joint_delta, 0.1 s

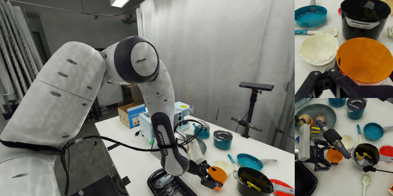R joints 9 37 -6 -126 -124 132 -13, 603 -89 55, 64 -59 -49, -68 -73 0, 73. Camera 125 -281 602, 52 81 -28, 82 -56 -8

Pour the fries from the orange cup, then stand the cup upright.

R497499499501501505499460
